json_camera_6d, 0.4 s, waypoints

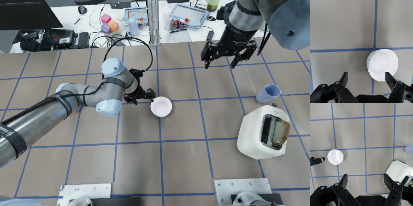R 227 -129 514, 3 42 91, 100 -1 -3, 87. L -53 -4 763, 30 39 87, 95 -16 -26, 88. Camera 799, -5 -41 -91
{"right": {"position": [0.227, -0.129, 0.514], "rotation": [0.003, -0.908, 0.419, 0.999, -0.011, -0.032], "gripper": 0.087}, "left": {"position": [-0.053, -0.004, 0.763], "rotation": [-0.043, -0.908, 0.417, 0.952, -0.164, -0.260], "gripper": 0.088}}

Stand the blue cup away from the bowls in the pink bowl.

{"right": {"position": [0.227, -0.129, 0.514], "rotation": [0.003, -0.908, 0.419, 0.999, -0.011, -0.032], "gripper": 0.087}, "left": {"position": [-0.217, -0.049, 0.783], "rotation": [-0.043, -0.922, 0.385, 0.979, -0.116, -0.169], "gripper": 0.087}}
